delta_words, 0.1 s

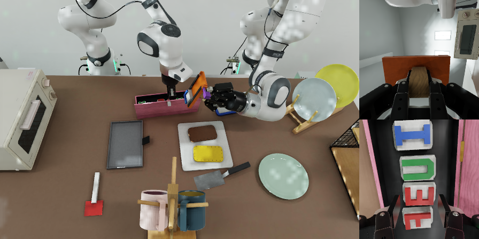R -16 849 739, 1 100 -3, 12 -3 -99, 54. L 93 633 581, -92 -38 -7, -38 92 -6, 25. Camera 894, 2 81 59, 100 -3 0

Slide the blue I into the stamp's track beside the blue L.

R right 37 up 16 away 12 tipaway 1 ccw 2 tipleft 1 L right 0 close 25
